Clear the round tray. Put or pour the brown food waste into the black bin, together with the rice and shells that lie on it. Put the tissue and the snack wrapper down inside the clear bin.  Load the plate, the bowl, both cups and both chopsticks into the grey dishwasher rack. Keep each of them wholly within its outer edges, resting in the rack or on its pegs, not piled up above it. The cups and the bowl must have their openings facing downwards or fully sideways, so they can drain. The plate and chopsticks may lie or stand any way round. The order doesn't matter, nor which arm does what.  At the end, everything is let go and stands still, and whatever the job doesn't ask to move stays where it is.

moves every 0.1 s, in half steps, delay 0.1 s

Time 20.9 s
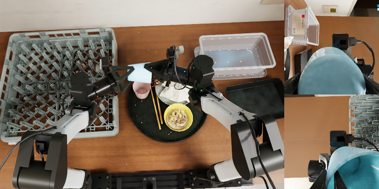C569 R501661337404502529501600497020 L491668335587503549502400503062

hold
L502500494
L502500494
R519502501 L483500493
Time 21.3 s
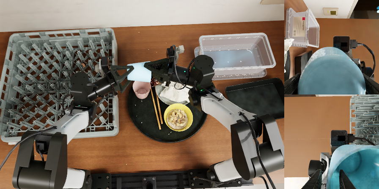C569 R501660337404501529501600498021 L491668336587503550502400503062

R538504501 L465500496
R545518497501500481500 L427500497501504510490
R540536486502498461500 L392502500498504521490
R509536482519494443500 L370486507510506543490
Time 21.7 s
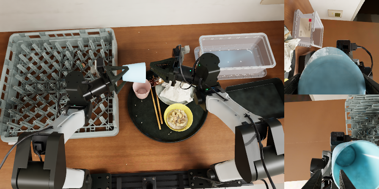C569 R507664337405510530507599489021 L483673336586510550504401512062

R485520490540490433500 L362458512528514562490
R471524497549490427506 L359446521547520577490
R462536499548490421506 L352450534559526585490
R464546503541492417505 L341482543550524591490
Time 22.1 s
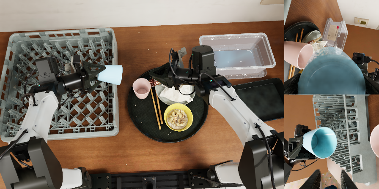C569 R506670333412541526540591492025 L461672337580538545529408526062

R470552509536496413500 L332504547540522594490
R475562512532498413500 L332512542530518595490
R478580514524500410500 L330514538522516594490
R482586512519504410500 L328518534511512592490
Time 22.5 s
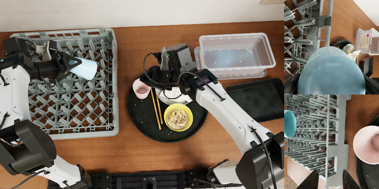C569 R498676329437572530577563510028 L432670345558567546572431510062

R482580512519504410500 L326520530503508589490
R486574510520504412506 L324522527499504588490
R488568511520506412506 L321520523496502586490
R496558514519506428500 L336534515494500578490
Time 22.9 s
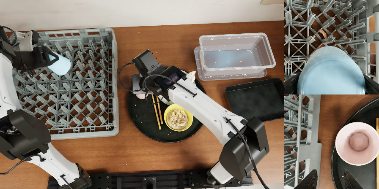C569 R493686327472590534596524515033 L406672352524584548595470505062

R497546515516506443500 L350548508491498568490
R507530514512506465500 L396560501492498545490
R507522512507506478500 L437564494492498523490
R507520504504504486500 L469552484490498508490
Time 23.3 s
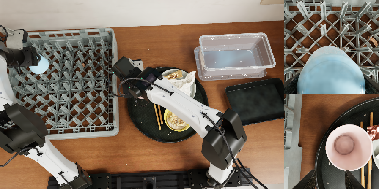C569 R492689329490591540599504516033 L389678355499588548600499505062

R502522501501504488500 L486540481490498501490
R499524497498502489500 L490526486494498498490
R498524496497502491500 L490524486
R499522494497502493500 L491520489
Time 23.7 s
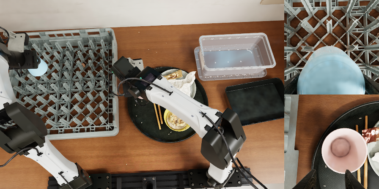C569 R493689330493591541599501515033 L388680355498589546600500504062

R498514496 L491520489
R501506498 L492516490
R501506498 L496514495
R501504498 L501508498
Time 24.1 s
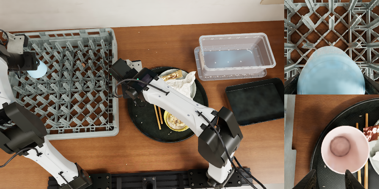C569 R493691329495591541599499514033 L387682353498589545600500506062

L502506501
hold
hold
hold
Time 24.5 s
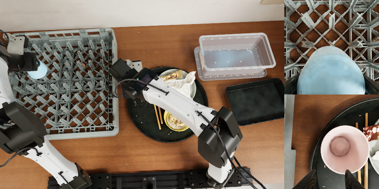C569 R493691329495591541599499514033 L387683353498590544600499506062

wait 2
R495518511 L503496495
R488534521 L507494490502500497490
R485554533 L507502486
R482560541 L507502486505500496490
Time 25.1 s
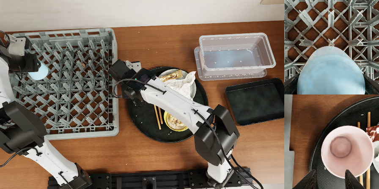C569 R491697331496592540599498514033 L387686352500590543600498506062

R492554533 L507504490507500497490
R499550523 L506502492507500500490
R506542516 L506508494509502501490
R515546510 L505514496509502501490
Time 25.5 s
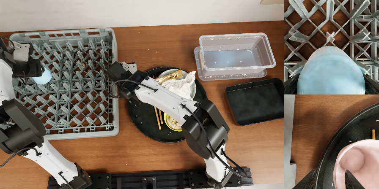C569 R487704335494591542599500514033 L388695351501591542600496506062

R517538507 L505518496508500503490
R518526505 L505518496508500503490
R516516506 L505508496506500502490
R516516506 L502498497
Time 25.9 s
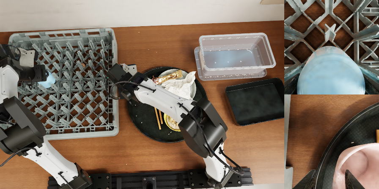C569 R487707335495591542599499514033 L388702351501590544600496506062

R516516506 L503494495
R516516506 L503494495
R514512504497498498467 L504494493
R506506502497498501467 L504494493
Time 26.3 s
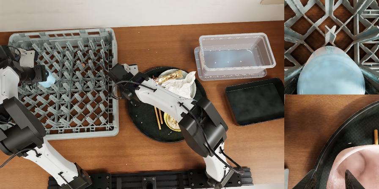C569 R489708335496591541599498514011 L388702351501589545600496506062

R500504500499498502490 L504494493
R499506497497500501493 L504494493
R499506497497500501493 L503494495
R499506497499502502493 L502496497
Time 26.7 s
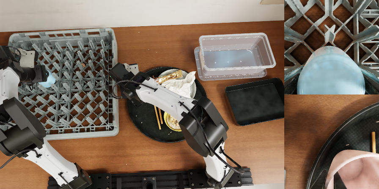C569 R489708336496591542599497515008 L388702351501589546600496506062

R499488497 L501494498
R502472497 L499494497
R501428498496500509493 L499496497499500502514
R502382501497500519493 L500494500499500502514
R498358511501502549493 L500494500501500503512
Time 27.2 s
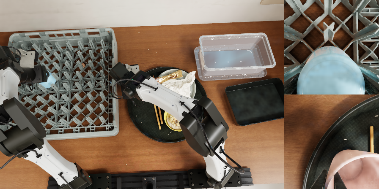C569 R491708334498593536599497515008 L388702350501589545600496506069

R493342517505502575493 L497490505
R502350508503502589493 L497476505
R508382491493498589493 L496458507
R506408477487494588493 L496426507
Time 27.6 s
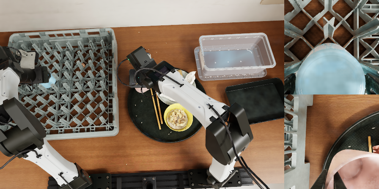C569 R495689339463585538593536511008 L389702348502591542600495506075

R502412472483492590493 L490392515508500503500
R500404471484492593493 L521370516514500490500
R500394471486492594493 L554364509517498475500
R501392467483490594493 L601394500519496450505
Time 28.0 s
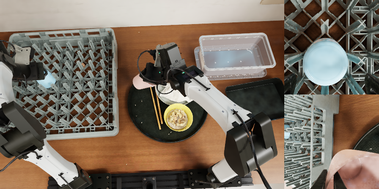C569 R498682340433565536572569508008 L391691346505592540599492507075

R504394462481488593493 L633424502523496433505
R508400460478488591493 L662450495520496420505
R511404459473486588493 L678468486514498411500
R508424460468486570493 L680470486512496407500
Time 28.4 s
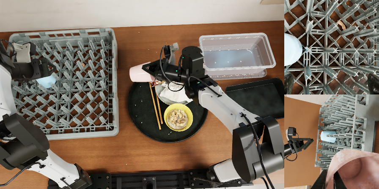C569 R500669341410524536530595512008 L409680343529583548593463508082

R507446464464486550493 L679462485512496407500
R501474474467490528493 L679458477509496403505
R499490487473494516493 L678454472506498401505
R497492493483496508493 L678456465500500399505
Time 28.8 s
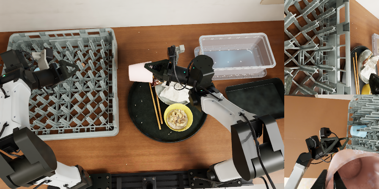C569 R501662337405502530503600501008 L438676341559555559567426502087

R498490499492498504493 L676458459492502396500
R498488499 L670466450482504394500
R500486500 L661480442467508394500
R499486502 L624500451455510410500
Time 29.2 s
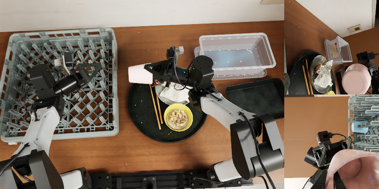C569 R501662337404502529502600497008 L461667338575518564537409482089

R499486502 L591516465446508426500
R499486502 L547522488451502451500
R499486502 L517530504460498471500
R499486502 L502524511474498485500
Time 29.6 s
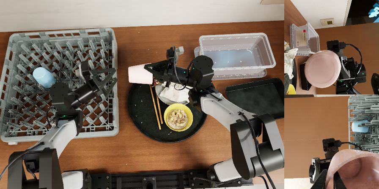C569 R501662337404502529501600496008 L476666331581500558503400496089

R499486502 L503520509484498492500
R499488502 L503518509491500496500
R499488502 L504518508492500497500
R500488500 L504514505
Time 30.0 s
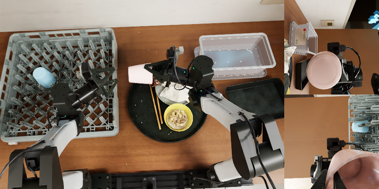C569 R501661337404502529501600497008 L475667332581500559500400501089

R500492500 L503506502
R500494500
R500494500
R501494498
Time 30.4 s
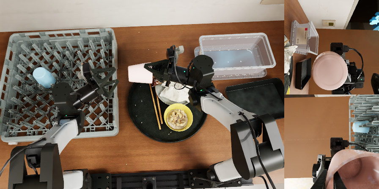C569 R501661337404502529501600497008 L476668332581501559499400503089

R499496497
R499496497
hold
hold
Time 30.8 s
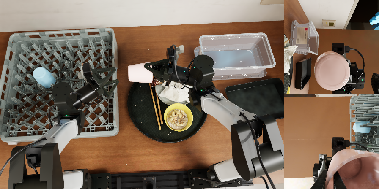C569 R501660337404501529501600498008 L476668332581501559499400503089

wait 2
L521498504499508504500
L543496512499514509500
L559490516502516511500
L564478519512512511500
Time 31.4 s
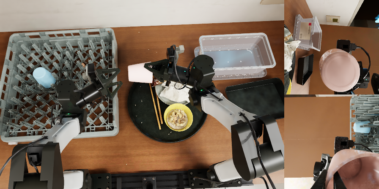C569 R501660337404501529501600498008 L482670332584506553502400508089

L557480516512506508500
L549486516508500506500
L525486517506496502500
L508486517506496502500
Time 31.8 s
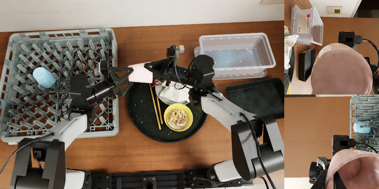C569 R501660337404501529501600498008 L491670332587507549505400505089

L498484518506496502500
L498480513507498500500
L498480513507498500500
L499480512506498499500
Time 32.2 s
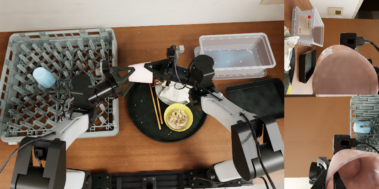C569 R501660337404501529501600498008 L491670334586507551505400505089

L499484509504498501460
L499490504503500499460
L499496502502500501460
L498502499500500500460
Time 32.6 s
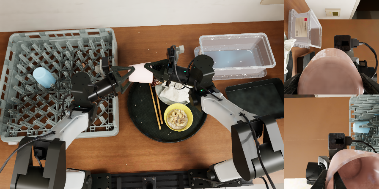C569 R501661337404502529501600497008 L492668335586506551505400502062

L498500499500500500460
L498502499500500500460
R500500500500500500515
R500500500500500500515
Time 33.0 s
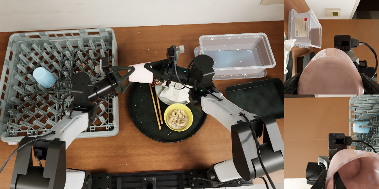C569 R501660337404502529501600498010 L492668335586506551505400502062

R500500500500500500512
hold
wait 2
R521504502 L479500498
R539504502 L459500497
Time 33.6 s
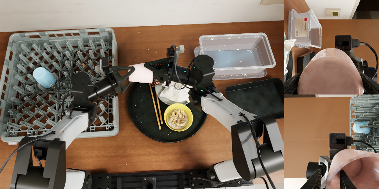C569 R501660337404501529501600498022 L491668335586506551505400502062

R570520489503500485500 L416500492499500512490
R590536469507498471500 L387500482496504524490
R589552442523494451500 L364478477509508544490
R579556428539488437500 L357446477529518560490
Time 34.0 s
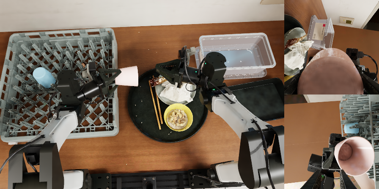C569 R516666334407518531514598486022 L472677334581527552513405528062

R570552427558482428500 L351434482549526574490
R572542442571480422500 L345442491557530584490
R578544456574482417500 L332468496548530590490
R583554459568484413500 L321490498540528594490
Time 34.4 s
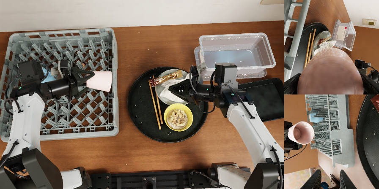C569 R527676318416546529549587503022 L447669329573550547544413524062

R588568455554486411500 L318500499534526597490
R591586443541490410500 L322506492522524594490
R593596440531494410500 L323508488511520592490
R596594439528498411500 L321510484503516589490
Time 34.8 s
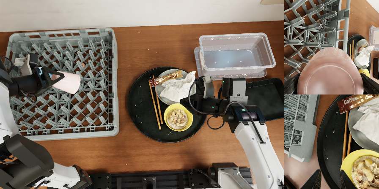C569 R537682310436566539576560525022 L421669329552570549576436511062

R580578452519498428500 L321510479497512584490
R563564463510500442500 L321510477493508582490
R539548478500500464500 L334522476492506574490
R521538483494500479500 L344534478492506567490
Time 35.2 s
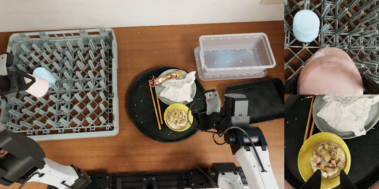C569 R549691303462577551592524531022 L388670327514586548598480507062

R511530488491498489500 L397548482490504544490
R504526486490498493500 L445560485492504523490
R502524487491498496500 L487550487491502506490
R500524486489498498500 L502534487492502497490
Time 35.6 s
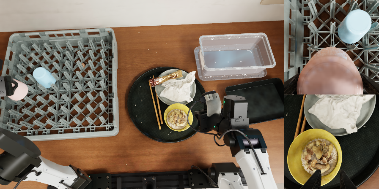C569 R551692303466579551593520531022 L375677325498589546600500505062

R498520489491498499500 L501514491
R497514493494498498500 L502512494
R498508496 L502512494
R499504497 L502512494
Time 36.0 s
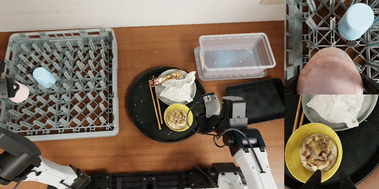C569 R550694302466581548593521531022 L375678325497589546600501505062

L503512495
L503512495
L504508498
L503504499
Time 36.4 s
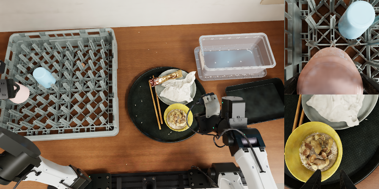C569 R550695301466581548593521531022 L375679324498589545600500505062

L503502499
hold
hold
hold
